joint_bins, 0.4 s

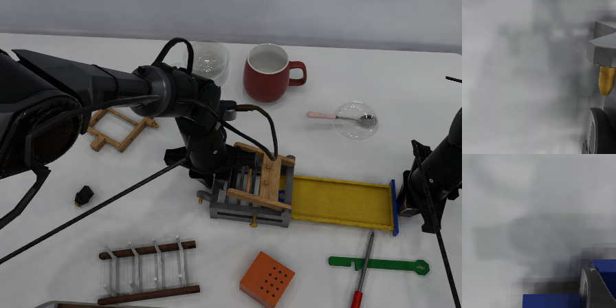R joints -3 135 -63 16 22 78, 342 -295 26, 0 10 -99, -100 8 0, 16. L joints -32 146 -97 -8 41 -23, 368 25 38, -2 -14 -99, -8 -99 14, 14. Camera 8 -16 694, 54 3 -84, 5 -100 0

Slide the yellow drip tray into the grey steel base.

144 128 128 128 126 143 30 128 128 128 128 128 128 0
